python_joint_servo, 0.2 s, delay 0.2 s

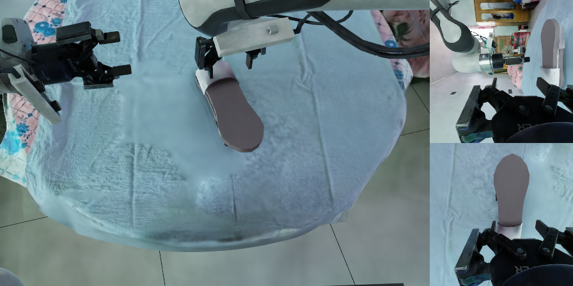R joints 20 16 6 -114 -1 127 10, 520 -52 160, -7 -1 -100, -29 96 1, 88. L joints 40 16 -27 -137 -83 95 61, 494 157 248, 18 -98 -1, 0 1 -100, 88. Camera 72 1 706, 44 -2 -90, -2 -100 2
right.servo_j([0.354, 0.271, 0.098, -1.997, -0.011, 2.208, 0.174])
right.gripper.move(0.088)
left.servo_j([0.706, 0.275, -0.470, -2.385, -1.453, 1.655, 1.057])
left.gripper.move(0.088)

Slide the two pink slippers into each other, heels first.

finish()
